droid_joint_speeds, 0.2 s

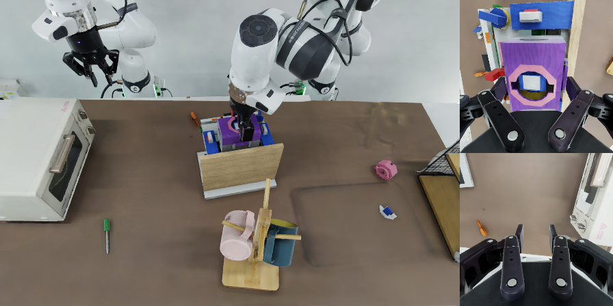R joints 2 -28 3 -121 1 94 -1, 401 -367 344, 0 0 -100, 12 -99 0, 36. L joints -33 19 -12 -79 -4 93 -139, 490 16 254, -16 -4 -99, 97 18 -16, 84. Camera 1031 -35 884, -58 3 -81, 1 100 2

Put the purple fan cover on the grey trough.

[0.00, 0.00, 0.00, 0.00, 0.00, 0.00, 0.00, 0.58, -0.01, 0.01, 0.01, 0.00, 0.02, 0.03, -0.01, 0.05]
